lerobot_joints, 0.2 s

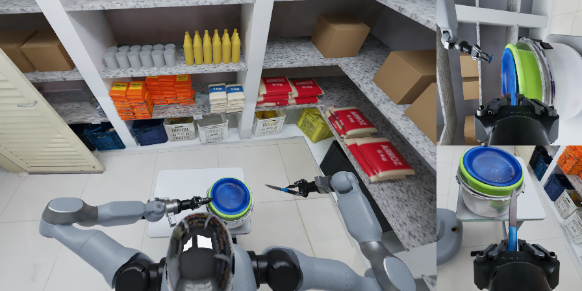R joints -119 10 81 93 31 5 -75, 385 -423 210, 29 60 -75, 96 -19 23, 19. L joints 138 31 -58 -124 23 -3 -24, 358 -11 206, 25 -92 -30, -6 29 -95, 12. Camera -75 -36 1205, 63 -2 -78, -6 -100 -2
{"right_j1.pos": -118.7, "right_j2.pos": 9.7, "right_j3.pos": 80.6, "right_j4.pos": 93.3, "right_j5.pos": 31.5, "right_j6.pos": 5.3, "right_j7.pos": -75.2, "right_grip.pos": 19, "left_j1.pos": 138.4, "left_j2.pos": 31.0, "left_j3.pos": -58.3, "left_j4.pos": -123.8, "left_j5.pos": 23.4, "left_j6.pos": -3.0, "left_j7.pos": -23.9, "left_grip.pos": 12}

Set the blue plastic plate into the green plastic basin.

{"right_j1.pos": -118.7, "right_j2.pos": 9.7, "right_j3.pos": 80.6, "right_j4.pos": 93.3, "right_j5.pos": 31.5, "right_j6.pos": 5.3, "right_j7.pos": -75.2, "right_grip.pos": 0, "left_j1.pos": 137.9, "left_j2.pos": 30.5, "left_j3.pos": -58.1, "left_j4.pos": -124.1, "left_j5.pos": 23.4, "left_j6.pos": -3.5, "left_j7.pos": -23.6, "left_grip.pos": 16}
